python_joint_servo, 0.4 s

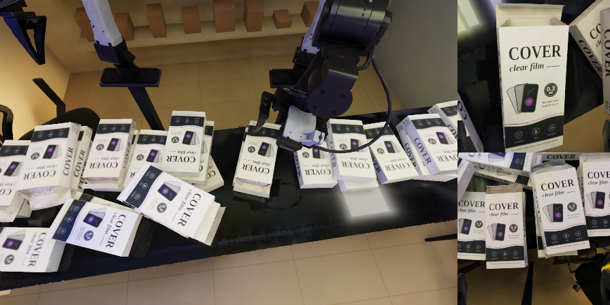R joints -13 76 98 -84 -7 -12, 272 -350 315, 47 2 -88, 2 -100 -2, 98. L joints -17 99 90 -66 13 -6, 346 167 174, 17 -29 -94, -23 -94 25, 98. Camera 604 51 583, -45 0 -89, 0 100 1
right.servo_j([-0.224, 1.335, 1.710, -1.470, -0.124, -0.204])
right.gripper.move(0.098)
left.servo_j([-0.294, 1.733, 1.565, -1.152, 0.230, -0.107])
left.gripper.move(0.098)

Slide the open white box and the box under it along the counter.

left.servo_j([-0.309, 1.772, 1.501, -1.077, 0.273, -0.117])
